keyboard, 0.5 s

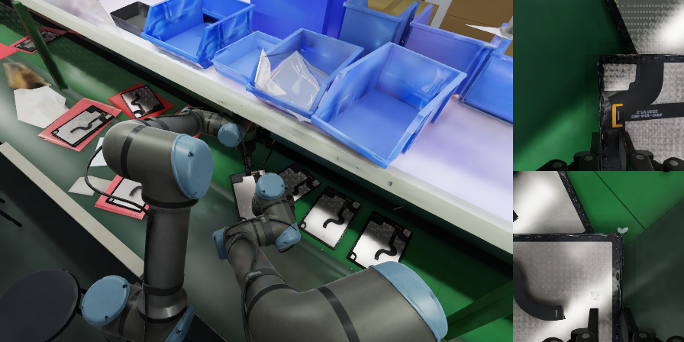R 16 946 533, -5 97 22, 21 23 -95, 22. L -35 946 749, 4 98 -17, 22 -18 -96, 19. Camera 975, 0 78 62, 100 0 0

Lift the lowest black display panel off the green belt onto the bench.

R> a12 s23 e1 x1 L> a7 s22 e1 x1
